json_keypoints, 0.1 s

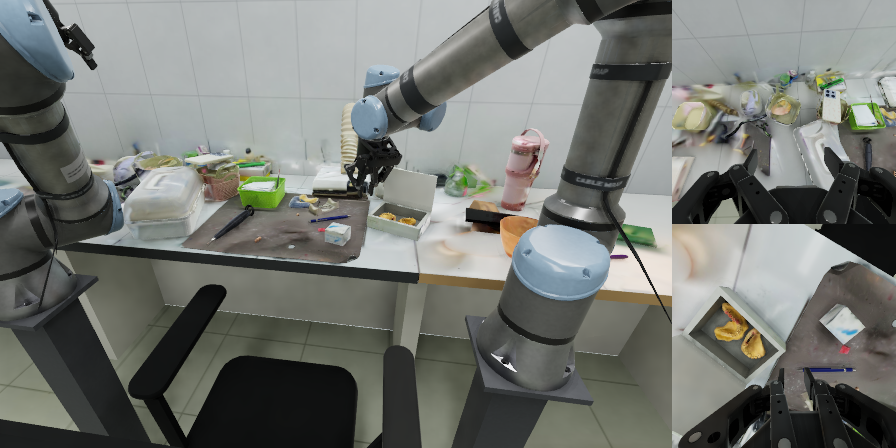R 405 -187 113, 17 9 -98, -42 91 1, 30. L 374 556 423, 50 2 -87, -2 -100 -3, 88. Camera -445 -232 484, 86 13 -49, 15 -99 0
{"right": {"points": [384.5, -198.1, 231.0, 415.8, -209.5, 113.0, 394.8, -164.6, 113.5]}, "left": {"points": [314.2, 553.7, 527.0, 372.7, 501.9, 421.2, 374.7, 609.5, 424.5]}}

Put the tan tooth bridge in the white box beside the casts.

{"right": {"points": [336.0, -86.4, 234.8, 363.2, -105.6, 117.0, 354.2, -57.8, 117.2]}}
